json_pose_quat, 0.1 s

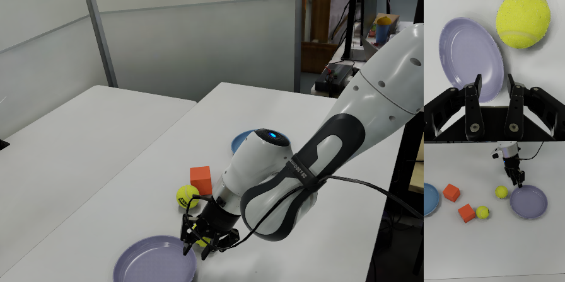R 516 325 64, 37 37 -85, -61 -60 -52, 44. Camera 46 716 760, 58 -60 -55, -76 -65 -9
{"arm": {"position": [0.516, 0.325, 0.064], "rotation": [0.252, -0.887, 0.372, -0.104], "gripper": 0.044}}

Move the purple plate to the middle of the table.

{"arm": {"position": [0.522, 0.331, 0.040], "rotation": [0.253, -0.887, 0.372, -0.103]}}
